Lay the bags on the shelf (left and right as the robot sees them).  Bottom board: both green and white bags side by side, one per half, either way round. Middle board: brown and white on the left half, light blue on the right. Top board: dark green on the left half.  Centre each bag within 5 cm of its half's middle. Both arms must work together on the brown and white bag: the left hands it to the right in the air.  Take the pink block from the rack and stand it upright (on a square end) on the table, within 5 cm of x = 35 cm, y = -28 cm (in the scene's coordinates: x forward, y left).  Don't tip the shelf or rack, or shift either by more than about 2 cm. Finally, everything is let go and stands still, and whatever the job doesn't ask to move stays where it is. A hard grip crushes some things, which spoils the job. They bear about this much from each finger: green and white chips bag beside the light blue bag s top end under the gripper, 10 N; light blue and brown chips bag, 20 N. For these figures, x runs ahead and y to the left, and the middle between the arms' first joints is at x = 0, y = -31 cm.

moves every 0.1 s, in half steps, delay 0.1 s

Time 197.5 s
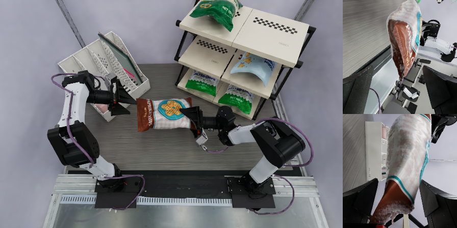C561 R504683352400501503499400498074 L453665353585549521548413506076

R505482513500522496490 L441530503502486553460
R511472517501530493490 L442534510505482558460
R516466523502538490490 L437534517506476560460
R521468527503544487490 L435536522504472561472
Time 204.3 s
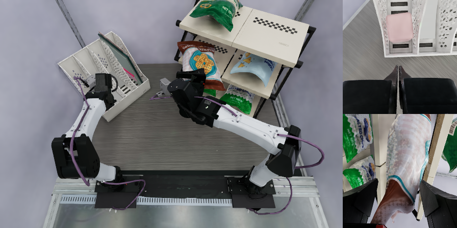C561 R524643374515527595510404526074 L413692372453573549571499570000

R540528569488548477490 L492498497500494504500
R538528570488538477490 L492498497500494504500
R536528569488530477490 L492498497500494504500
R535524577489524479490 L490498498500494504500
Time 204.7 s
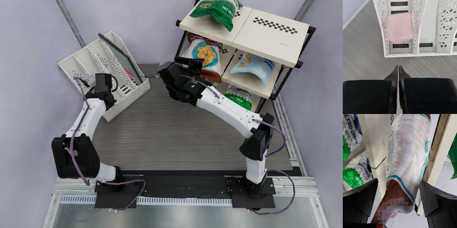C561 R526643387533529590513404526074 L413692372453574549571499570000

R531524560492520480490 L492498497500496504500
R530530563490514480490 L492498497500496504500
R528530567490506480490 L495496498
R523526585491504482490 L493496499
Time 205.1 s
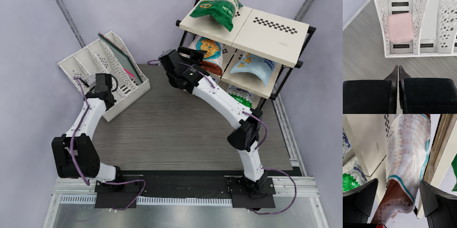C561 R529642396539528588515404524074 L413692372452573548571499571000

R525534593492498484490 L495496498
R524538595492496488490 L495498498
R517544577489494488490 L495498498
R511546564490492489490 L495498498
